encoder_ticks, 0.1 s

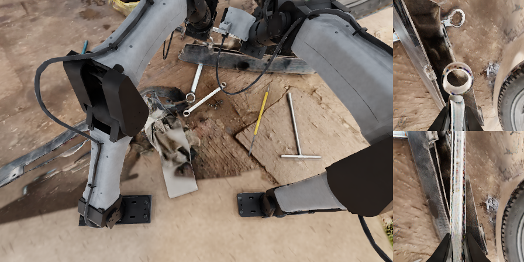R joints 11 98 88 -36 6 -64, 469 -169 233, 68 2 -73, 70 -32 64, 12. L joints -29 139 141 -53 0 -93, 539 -56 215, 56 -30 -77, 70 -32 64, 14. Camera 55 1 598, 33 -3 -94, -3 -100 2
2168,3166,3045,1633,2115,1323,12,1722,3624,3652,1446,2044,988,14

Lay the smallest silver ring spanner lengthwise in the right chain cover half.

2167,3166,3045,1633,2115,1322,0,1722,3630,3662,1437,2046,987,30
